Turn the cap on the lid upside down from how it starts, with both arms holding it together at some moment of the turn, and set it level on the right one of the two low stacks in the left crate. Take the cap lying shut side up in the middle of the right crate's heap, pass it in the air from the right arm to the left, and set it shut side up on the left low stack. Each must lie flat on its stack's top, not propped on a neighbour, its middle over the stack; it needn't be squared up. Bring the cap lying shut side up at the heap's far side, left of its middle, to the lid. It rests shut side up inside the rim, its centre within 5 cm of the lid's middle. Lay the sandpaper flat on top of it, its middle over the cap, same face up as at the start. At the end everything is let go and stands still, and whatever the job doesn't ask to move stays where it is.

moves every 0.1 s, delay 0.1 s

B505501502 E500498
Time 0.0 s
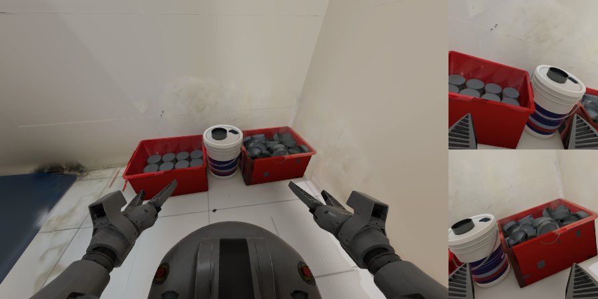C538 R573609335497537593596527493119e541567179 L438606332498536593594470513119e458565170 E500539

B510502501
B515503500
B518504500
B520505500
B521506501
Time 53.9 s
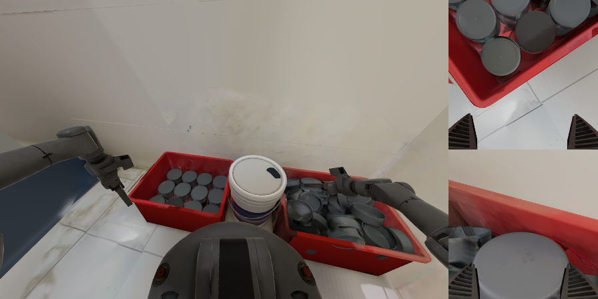C539 R638681386483574565598505520105e608586265 L377651346501600500569499428118e382537270 E500539

R500500500500500500495
R500500500500500500505
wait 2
R500493500
R500486500
R501478500
R500476499
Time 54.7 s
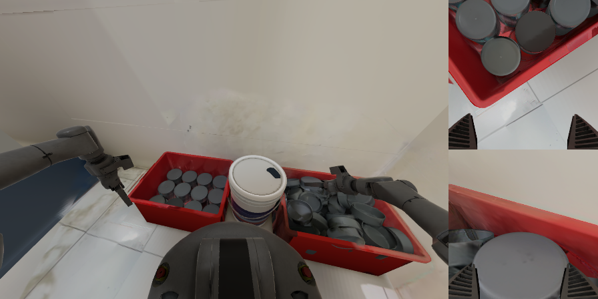C539 R637678386483574565598505520105e610585263 L377651346501600500569499428118e382537270 E500539

R495466498
R491457497
R488450496
R487448495
R484447495
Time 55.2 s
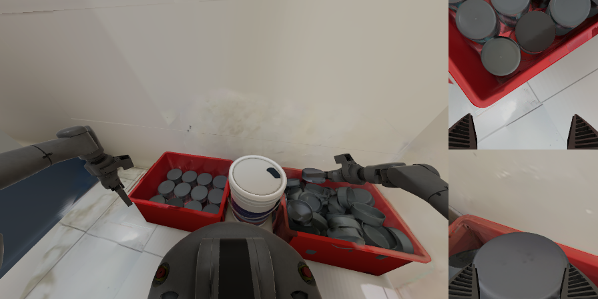C539 R633656387483574565598506519105e618579255 L377651346501600500569499428118e382537270 E500539

R482450494
R476457494501499499500e505496489
R471463494502500499500e499504489
R458475492503500500500
R451480493505500501500
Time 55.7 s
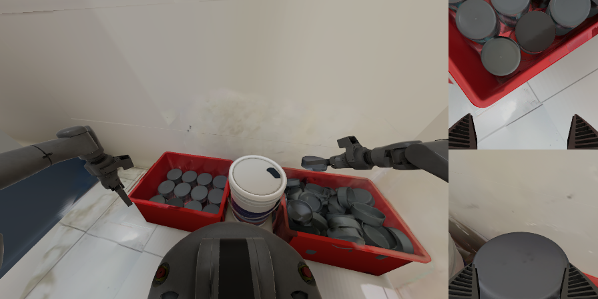C539 R622632386484572567598504519105e621576249 L377651346501600500569499428118e382537270 E500539

R442490492507500501500
R436496492508501501500
R430500491508501502500
R429499492509501502500
R426501493510501502500
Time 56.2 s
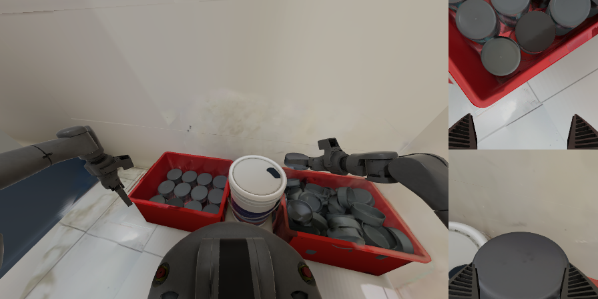C539 R593627383485563577598501518105e611589241 L377651346501600500569499428118e382537270 E500539

R429499494510501502500
R430497494510501502500
R432496494511502502500
R437498495510502502500
R443500495508501502500
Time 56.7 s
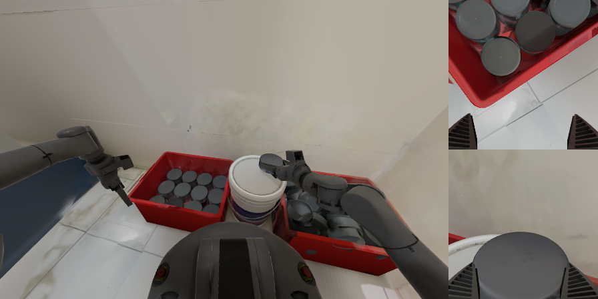C539 R558628379486549586599500516105e595601230 L377651346501600500569499428118e382537270 E500539

R457509498506501501500
R468518499504501501500
R480524500
R484525501
R491518502e488504497
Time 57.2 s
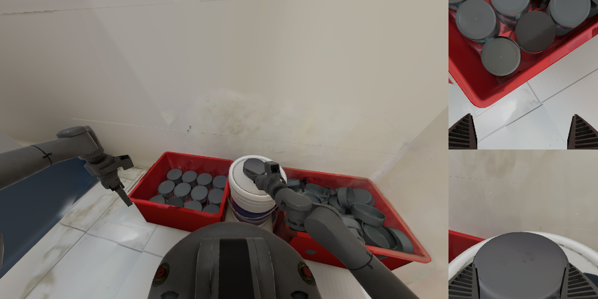C539 R539637377486543589599500515105e586604225 L377651346501600500569499428118e382537270 E500539

R495512502e490503498
R496508501
R497509499
R499505500
R499502499
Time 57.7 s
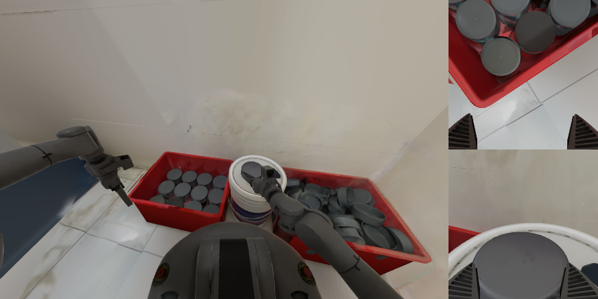C539 R538643378487542590599500515105e583605224 L377651346501600500569499428118e382537270 E500539

hold
hold
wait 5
R499500500500500500516
R499500500500500500516
R500499501500500500511
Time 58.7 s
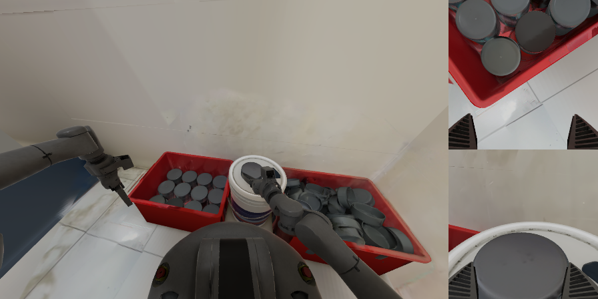C539 R537643377487542590599500515113e583605223 L377651346501600500569499428118e382537270 E500539

hold
hold
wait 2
R501493499
R501485497
R505477495
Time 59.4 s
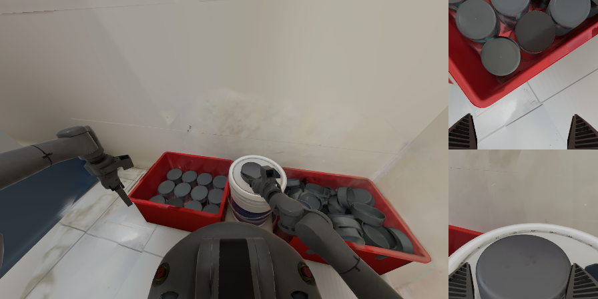C539 R536641377486542590599500515119e583605224 L377651346501600500569499428118e382537270 E500539

R507473493498499499500
R517479494493495497491
R525487495490492496491
R534493497486489494482
R539498497483487493488
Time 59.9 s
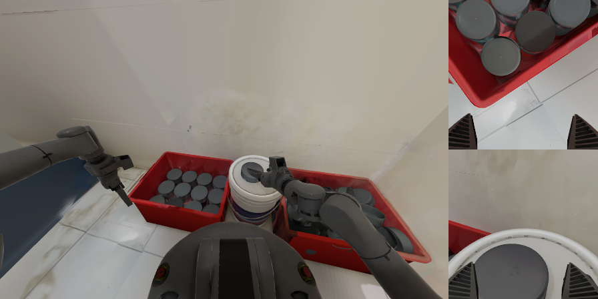C539 R544632374481552583597500523106e590602231 L377651346501600500569499428118e382537270 E500539

R545498500483486492481
R548499501482486491488
R546497502484488492485
R543494504487490493492e551441539
R530496503491493495492e541448523
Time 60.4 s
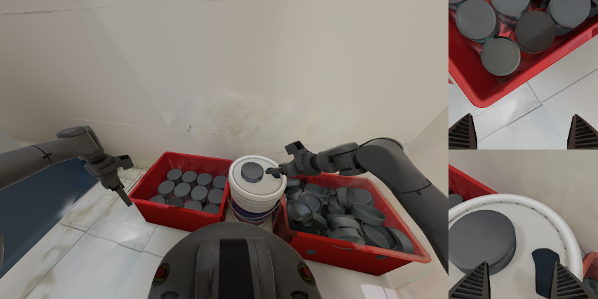C539 R562633372470577556588501547076e609589255 L377651346501600500569499428118e382537270 E500539

R530491508496497495500
R514493505
R507496504
R503500501
R502501501
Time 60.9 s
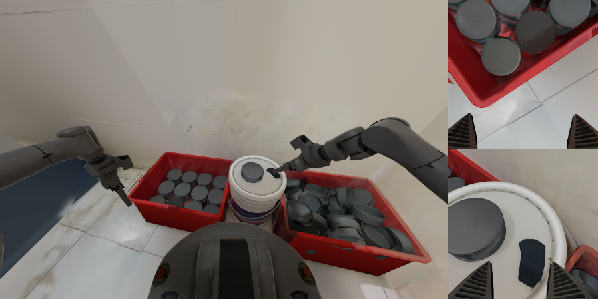C539 R569632373471582549586500551070e619576262 L377651346501600500569499428118e382537270 E500539

hold
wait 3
R498505504500500500488
R497509508500500500488
R494514513500500501477
R493518516501500501484e500497507
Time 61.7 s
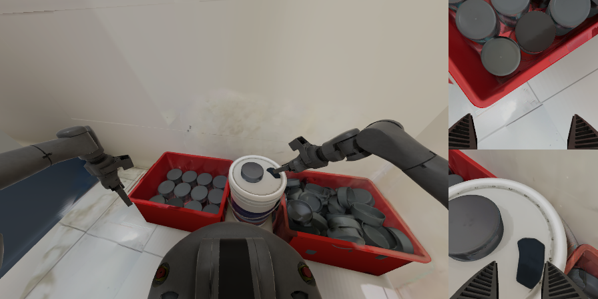C539 R569635374471582549586500551052e618576263 L377651346501600500569499428118e382537270 E500539

R493520513501500501493e502496504
R500517512
R501514508
R498511504
R498508502
